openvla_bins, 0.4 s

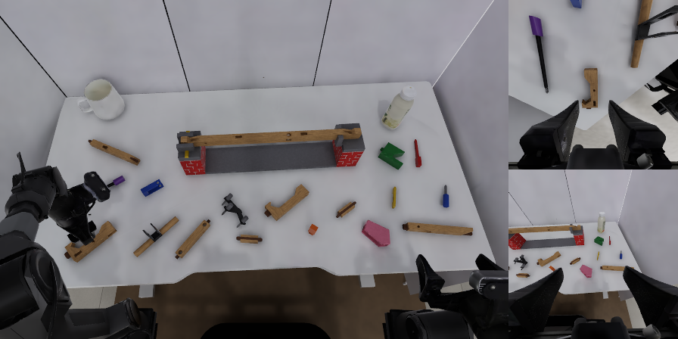R 346 163 565, -1 -55 84, 100 0 1, 100. L -399 137 758, -9 52 85, 66 67 -33, 49. Camera 834, -2 -44 -90

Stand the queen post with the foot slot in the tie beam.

128 128 128 128 128 128 255 125 140 143 123 127 128 127
